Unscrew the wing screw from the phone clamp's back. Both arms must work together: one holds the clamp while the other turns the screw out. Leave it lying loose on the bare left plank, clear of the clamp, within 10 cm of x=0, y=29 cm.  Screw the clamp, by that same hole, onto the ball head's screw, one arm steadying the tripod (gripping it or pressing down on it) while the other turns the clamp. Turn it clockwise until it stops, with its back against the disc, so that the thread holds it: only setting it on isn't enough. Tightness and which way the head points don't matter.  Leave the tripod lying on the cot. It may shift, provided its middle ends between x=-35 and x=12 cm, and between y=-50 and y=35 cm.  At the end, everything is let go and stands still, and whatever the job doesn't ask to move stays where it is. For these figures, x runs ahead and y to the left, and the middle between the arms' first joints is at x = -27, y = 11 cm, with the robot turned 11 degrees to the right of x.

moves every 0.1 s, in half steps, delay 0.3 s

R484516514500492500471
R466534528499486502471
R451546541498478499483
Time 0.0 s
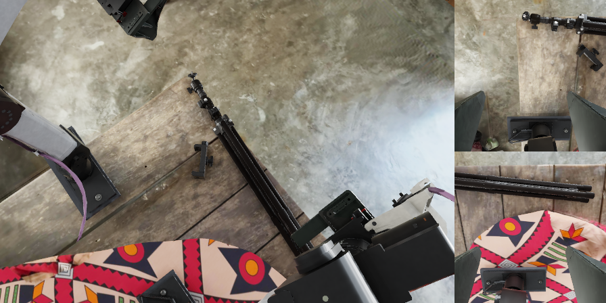C571 R545642255537588529560501420087 L465641359540587529560499420087

R446544543499476497500
R444544542502478496500
R445546540501478498500
R445548540498480499500
R447548541498480499500
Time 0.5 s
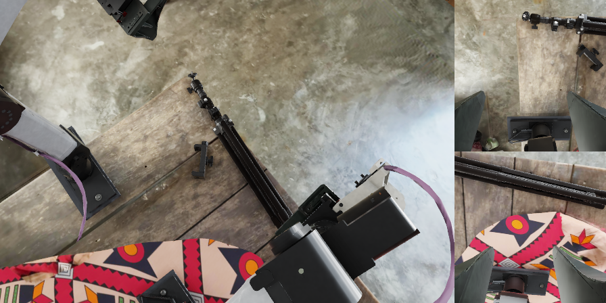C571 R537651262531589532571501430060 L465641359540587529560499420087

R449548542501480498500
R447548541501480498500
R447548541501480498500
R447548541501480498500
R447548541500480500500
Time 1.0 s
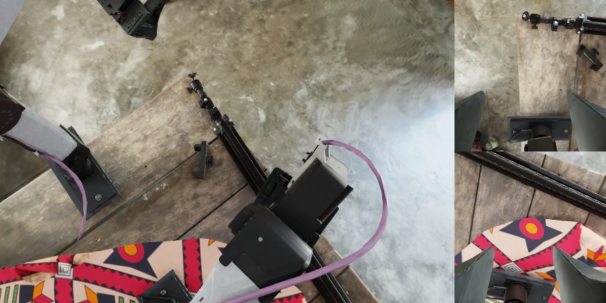C571 R526662271524590536583501444060 L465641359540587529560499420087

R445548540498480499500
R447548541500480500500
R447552541498480499500
R449554542497480501500
R446558543496480500500
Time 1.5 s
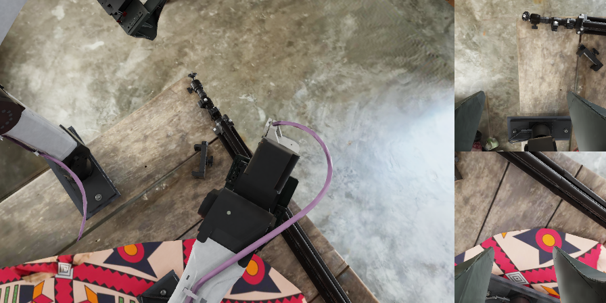C571 R514673281517590539592500460060 L465641359540587529560499420087

R447560541496480500500
R447560541496478500500
R447558541495478502500
R444556542495478502500
R443556544496478500500
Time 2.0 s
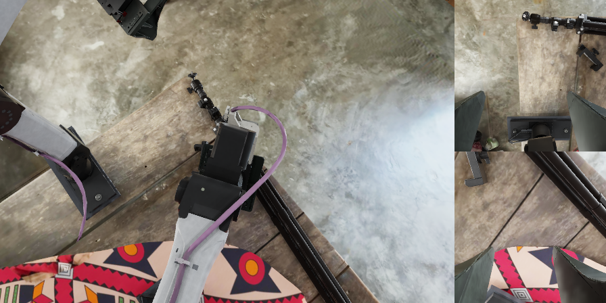C571 R503683291510591541597500477060 L465641359540587529560499420087

R446558543497484501500
R451560541497490501500
R459556534496494500500
R471544524
R486542511496500500500
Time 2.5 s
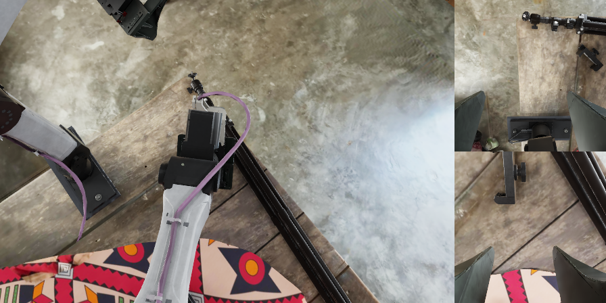C571 R491695302502591541600500493060 L465641359540587529560499420087

R496540505496502500500
R497542496494502499500
R498540495494502499500
R497534496
R496528498496502500500
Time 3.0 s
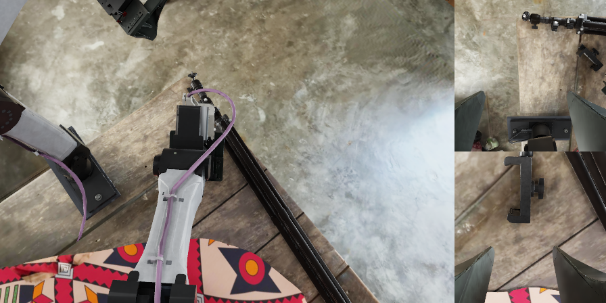C571 R487702305501592539600501495060 L465641359540587529560499420087

R497528496
R496528498
R497528496
R497522496496500500500
R497518496
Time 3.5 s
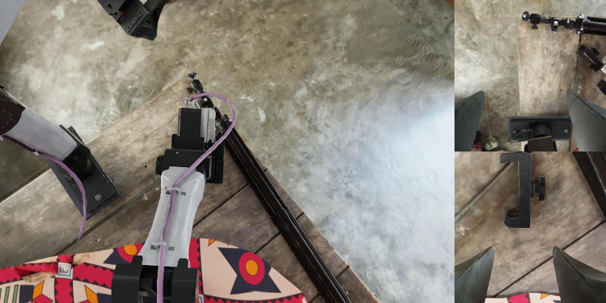C571 R487707305502593537600501495060 L465641359540587529560499420087

R496512498
R498508499
R498506499
R498506499
R498506499
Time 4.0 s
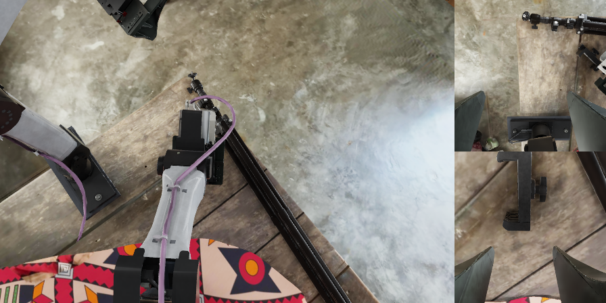C571 R487710305501593536600501495060 L465641359540587529560499420087

R498504499
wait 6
R497506501
R496512503
R496512503
R497514501
R496514503500502500500
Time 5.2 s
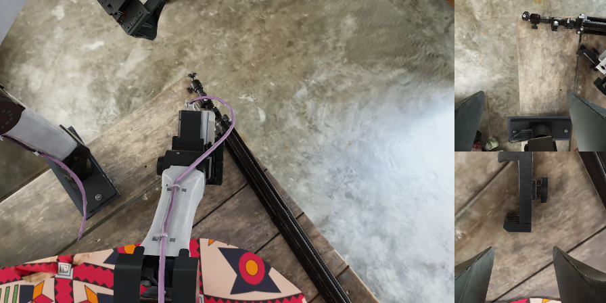C571 R487711305502593536600500495060 L465641359540587529560499420087

R496512503
R497512501
R496514503
R497512501
R497514501498502499500
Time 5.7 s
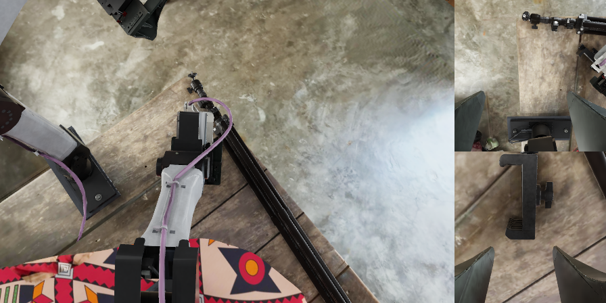C571 R486714306502593536600500494060 L465641359540587529560499420087

R498514504
R498512504
R499512502
R498514504
R498512504
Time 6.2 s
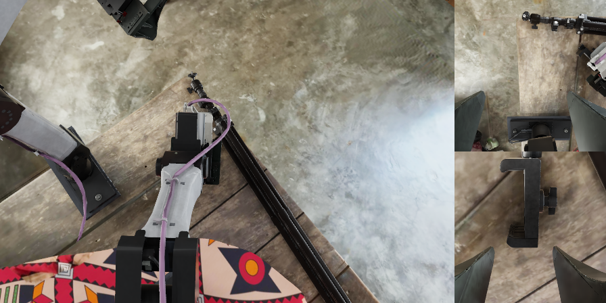C571 R486716306502593536600500494060 L465641359540587529560499420087

R499514502
R500514504
R501512503
R501514503
R500514504
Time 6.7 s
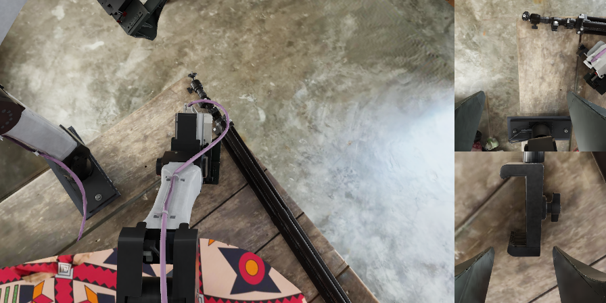C571 R485719307502593536600500493060 L465641359540587529560499420087

R501512503
R500508500
hold
hold
hold
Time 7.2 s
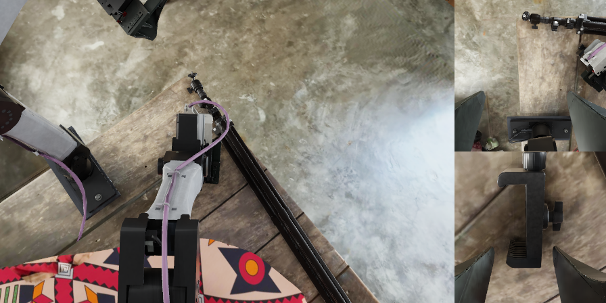C571 R485722308502594535600500493060 L465641359540587529560499420087

R500500500500500500460
R500500500500500500460
R500500500500500500460
R500500500500500500469
R500500500500500500469
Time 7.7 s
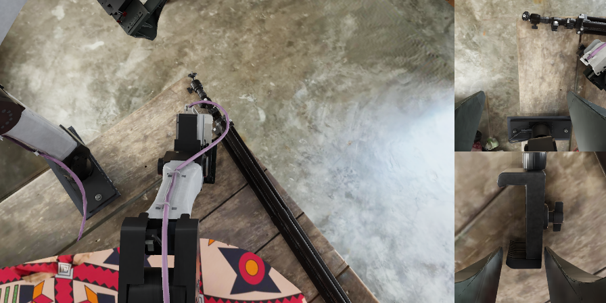C571 R485722308502594535600500493037 L465641359540587529560499420087

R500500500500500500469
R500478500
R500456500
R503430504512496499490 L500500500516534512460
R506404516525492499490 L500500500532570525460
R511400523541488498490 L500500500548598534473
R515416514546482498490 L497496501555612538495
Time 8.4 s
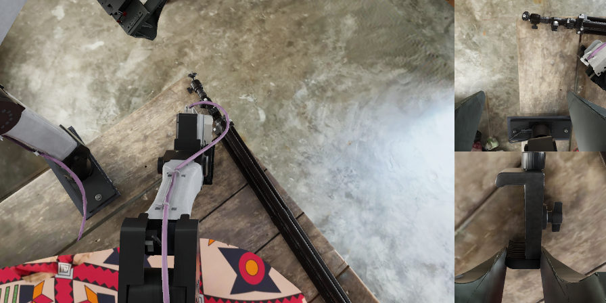C571 R485721306502595532600500493032 L465641359540587529559499420078

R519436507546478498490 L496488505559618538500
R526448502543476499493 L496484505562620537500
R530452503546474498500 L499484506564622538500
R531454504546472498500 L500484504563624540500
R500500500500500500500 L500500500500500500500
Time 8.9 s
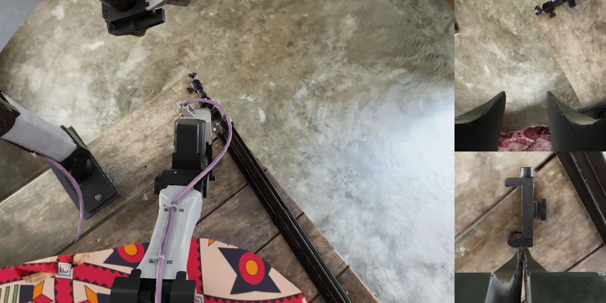C571 R488707310502582557600499499000 L465643359538589527502528404043

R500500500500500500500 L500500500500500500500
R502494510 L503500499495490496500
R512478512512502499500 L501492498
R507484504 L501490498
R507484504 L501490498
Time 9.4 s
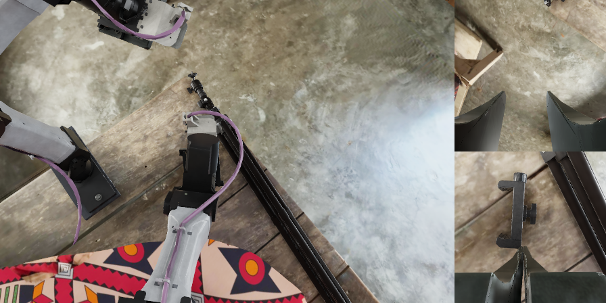C571 R490706309498575566600498505000 L464644359536589527463540416043

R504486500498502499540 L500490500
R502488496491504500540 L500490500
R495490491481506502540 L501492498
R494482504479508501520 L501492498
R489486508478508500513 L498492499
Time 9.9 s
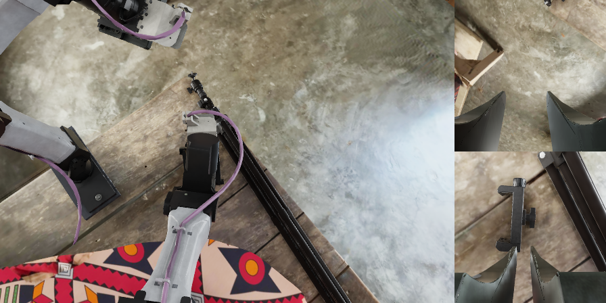C571 R490707309498576565600498505026 L464644359536589527462541417043

R488490507479508501500 L500492500
R492490507482506500500 L500494500
R492490507485506499500 L502496501
R489490508485506499500
R488492505482506500500 L503496499
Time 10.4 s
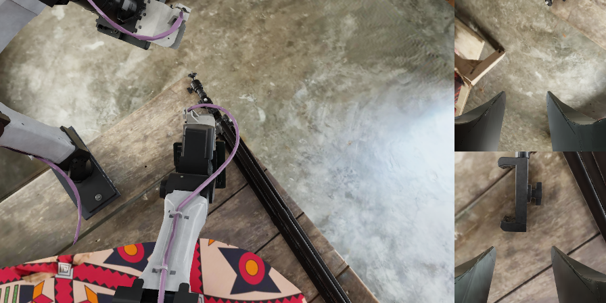C571 R489708305500587549600500501056 L464643359537589528462541417043

R495490511489506499500
R497486514
R499486515
R498486513
R498486513
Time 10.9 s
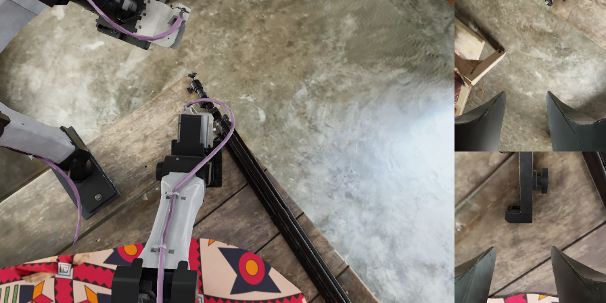C571 R487709303501593537600500498056 L464643359537589528462541417043

R498486513
R499490511
R499496506
hold
hold
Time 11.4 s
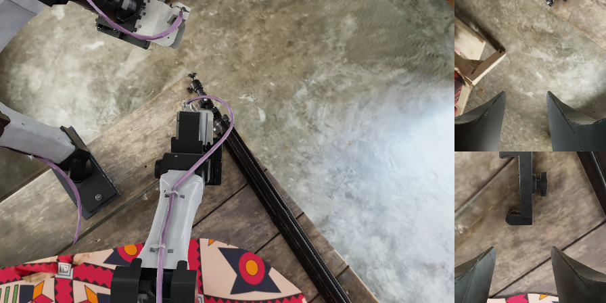C571 R487707304502593538600500497056 L464643359537588528462542417043

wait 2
R499504502
R499510502
R499514502
R498516504499498502500
R496518503
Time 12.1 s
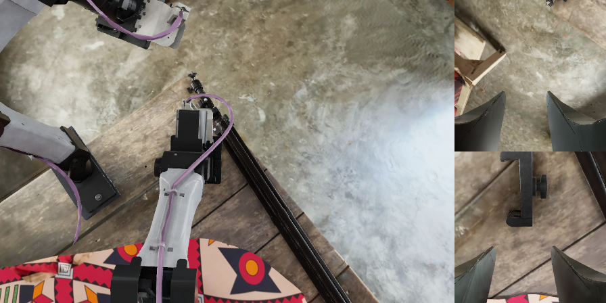C571 R487707305502593538600499497056 L464643359537588528462542417043

R496518503
R496518505
R495520502
R494522499
R495524496
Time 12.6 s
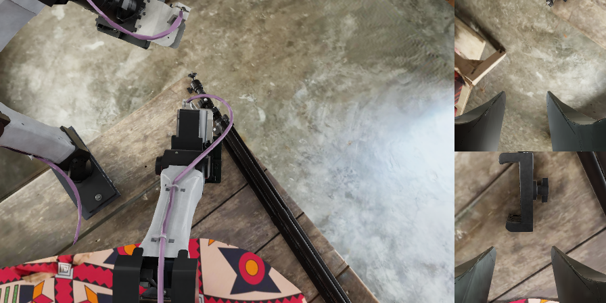C571 R487710306502593537600499497056 L464643359537588528462542417043

R495528493496498503500
R495528491
R494530490495498502500
R495528493
R494526490
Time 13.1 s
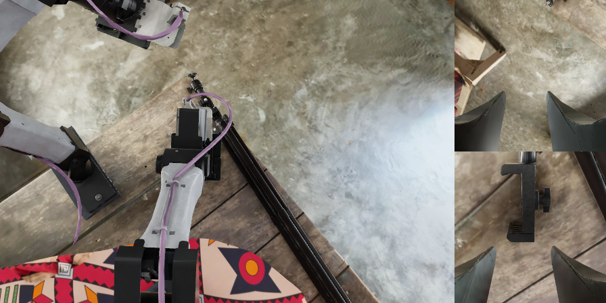C571 R487712308501593538600499497056 L464643359537588528462542417043

R495528491
R495530491
R495530487
R496532485495498502500
R497532488
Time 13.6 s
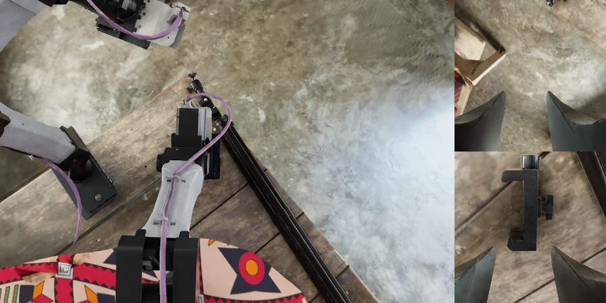C571 R486715309501592538600499498056 L464643359537588528462542417043

R497530488
R495530487
R497530488
R497530488
R496526485
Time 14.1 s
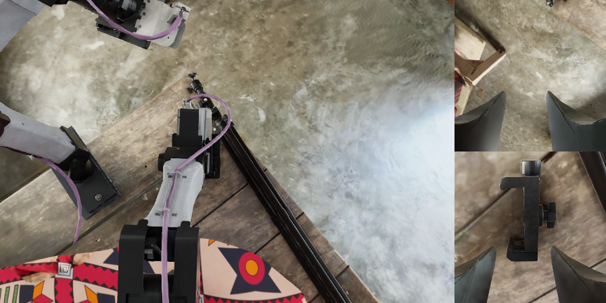C571 R486718310501593537600499498056 L464643359537588528462542417043

R497520483
R497518483
R497518483
R497516483
R497516483
